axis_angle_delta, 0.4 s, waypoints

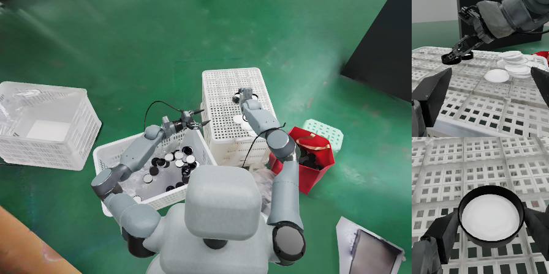R 896 -120 390, 80 13 -59, 15 -99 -1, 63. L 667 68 471, 50 -87 1, -87 -50 0, 78. Camera -137 33 1496, 54 2 -84, 8 -100 2

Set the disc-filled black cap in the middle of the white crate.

right position: 1.0 -0.4 -1.8; rotation: -0.45 -0.43 -0.78 0.5; gripper: 5.2
left position: 0.0 0.0 0.0; rotation: 0.29 0.95 0.09 0.1; gripper: 7.8
